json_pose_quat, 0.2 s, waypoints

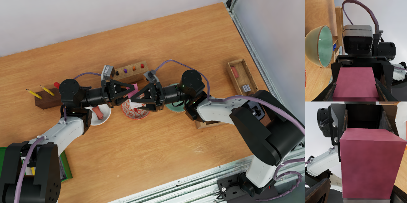R 353 -7 159, 8 100 0, -1 0 -100, 60. L 400 -6 149, -9 -100 -1, 3 -1 100, 35. Camera 153 -3 759, 29 -9 -95, -29 -96 0
{"right": {"position": [0.353, -0.007, 0.159], "rotation": [0.707, -0.706, 0.029, -0.024], "gripper": 0.060}, "left": {"position": [0.400, -0.006, 0.149], "rotation": [0.703, 0.709, -0.023, -0.044], "gripper": 0.035}}

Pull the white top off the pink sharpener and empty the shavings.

{"right": {"position": [0.354, -0.007, 0.152], "rotation": [0.704, -0.709, 0.040, -0.016]}, "left": {"gripper": 0.025}}
